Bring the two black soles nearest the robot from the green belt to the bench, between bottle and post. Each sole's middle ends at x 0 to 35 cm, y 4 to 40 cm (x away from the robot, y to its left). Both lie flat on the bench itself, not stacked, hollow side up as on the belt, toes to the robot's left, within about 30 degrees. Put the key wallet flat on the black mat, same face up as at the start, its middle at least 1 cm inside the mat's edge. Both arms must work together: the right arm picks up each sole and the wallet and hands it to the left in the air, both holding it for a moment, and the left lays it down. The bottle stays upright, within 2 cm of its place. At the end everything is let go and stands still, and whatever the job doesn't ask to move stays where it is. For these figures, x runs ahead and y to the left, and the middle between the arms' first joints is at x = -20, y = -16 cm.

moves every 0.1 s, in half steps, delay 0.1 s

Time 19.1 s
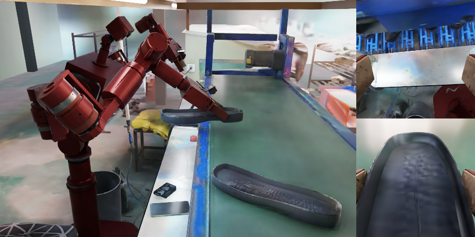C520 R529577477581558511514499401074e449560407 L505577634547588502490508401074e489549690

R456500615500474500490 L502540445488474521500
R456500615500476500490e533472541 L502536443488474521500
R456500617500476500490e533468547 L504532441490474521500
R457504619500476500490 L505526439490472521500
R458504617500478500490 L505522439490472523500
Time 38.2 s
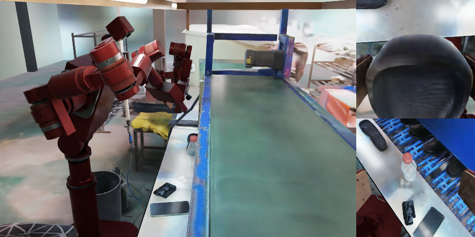C520 R498599532543579544573498432074e464548430 L497621602483598505472500404069e499579663

R493576469484490516500 L489558564500558500490
R490582481483488514500 L491564565500556500490
R489584489485490514500 L489566566500556500490
R487584493487490513500 L491568565500558500490
R487582493489490511500 L493568565500558500490
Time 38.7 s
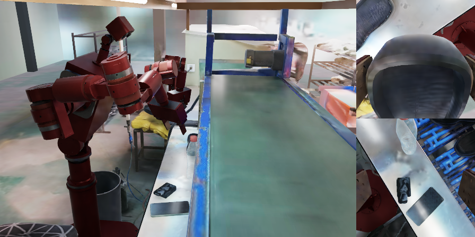C520 R495621526528589535579499439074e466558430 L495638619489599512424499435069e496593676

R485584496491494509500 L491570563502556502490
R486584498493496507500 L491574565502556500490
R486582500496496504500 L493584565500556500490
R484582502 L493594563500556500490
R484582502 L495606551502546500490e447566552
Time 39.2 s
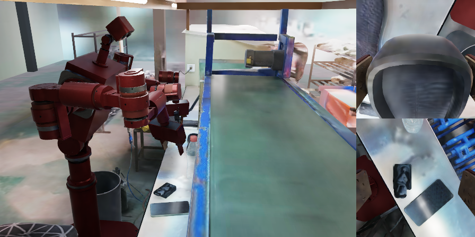C520 R492646525522592531582500443074e470571432 L493662638499599517401501490069e486608692

R484582500 L496614537504540502490e448566536
R484582500 L497602525502526502490
R484582502 L500586514502514502490
R484572502 L499566506500508502490
R486564502 L502546502
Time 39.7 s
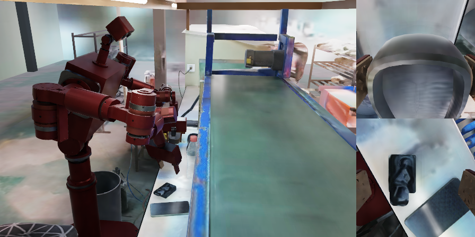C520 R488667526522592531582500443074e471582433 L493685642501598518400500508069e477619698

R490552501 L500534502e484526498
R492542501 L500524500e483526496
R492532501 L498520500
R494526501 L500516500
R498514500 L500508500
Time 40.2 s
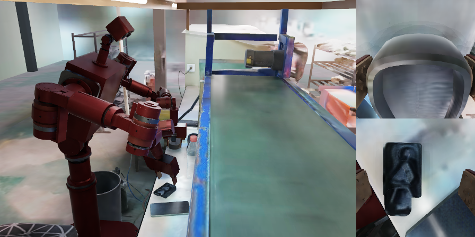C520 R486676526522592531582500443074e470588434 L493691642501598518400500508069e474623698

hold
hold
hold
R486518500 L500500500502500500514
R476536499498502500500 L500500502502500500506
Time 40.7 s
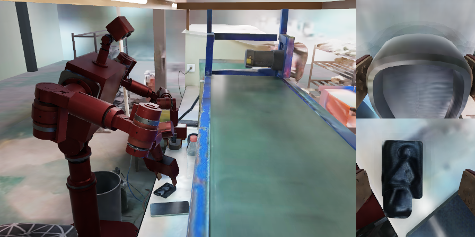C520 R485679526522593531582500442074e470592435 L493691642501598518400499508071e474623698

R474546501
R476550505
R487542505 L499488494
R499534506 L499476488e501508490
R505526506 L500464486e504506485
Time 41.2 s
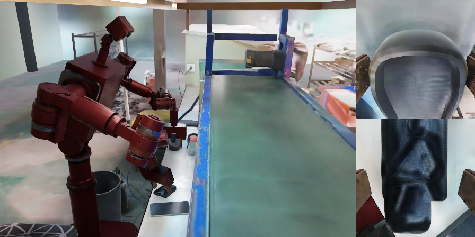C520 R481690527522593530581500442074e470598437 L493689642501598519400500508074e475623697

R503520506 L498454486
R500508504500500500460 L499450488
R500502500500500500460 L501448490
R500500500500500500460 L499456494
R500500500500500500460 L500466496
